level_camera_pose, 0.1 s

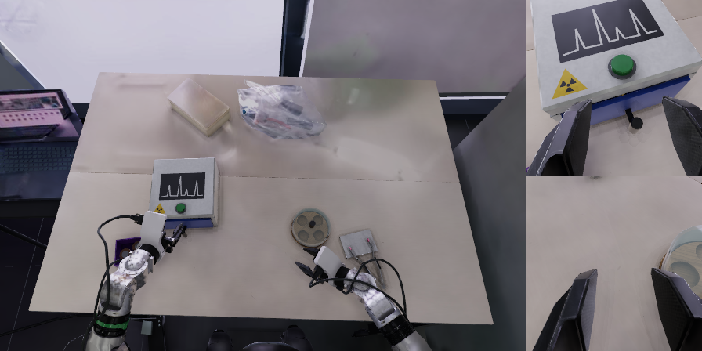R 108 925 208, -75 43 50, 56 1 83, 38. L -231 850 273, 20 58 79, 97 -1 -24, 49. Camera 985, 0 90 43, 100 0 0
R527731302425543550556501583038 L442712318520558579597499476049

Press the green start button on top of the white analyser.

R527731302425543551556501583038 L442711318520556580597499476049
